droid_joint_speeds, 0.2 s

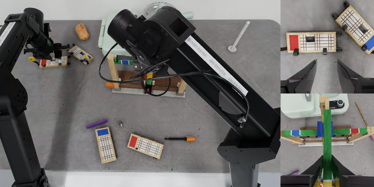R joints 50 116 139 -92 24 53, 330 -26 270, 50 -5 -87, -11 -99 -1, 14. L joints 7 132 122 -61 2 0, 521 373 75, 27 2 -96, 13 -99 1, 32. Camera -2 -1 702, 49 1 -87, 1 -100 0

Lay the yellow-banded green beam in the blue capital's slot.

[-0.04, -0.17, -0.52, 0.36, -0.02, -0.06, 1.00, 0.01, 0.01, 0.02, -0.01, 0.00, 0.01, 0.64]
